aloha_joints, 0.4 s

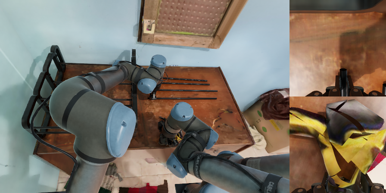R joints -45 -77 -149 -42 91 107, 291 -200 30, 0 0 -100, -88 -47 0, 51. L joints -119 -132 -79 -60 89 -119, 564 -155 16, 0 0 -100, 100 0 0, 10. Camera 4 8 856, 56 -12 -82, -7 -99 10
[-2.069, -2.296, -1.377, -1.043, 1.545, -2.071, 0.12, -0.779, -1.352, -2.597, -0.738, 1.591, 1.875, 0.59]

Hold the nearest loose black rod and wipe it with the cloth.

[-2.069, -2.296, -1.377, -1.043, 1.545, -2.071, 0.00, -0.818, -1.294, -2.556, -0.831, 1.596, 1.932, 0.13]
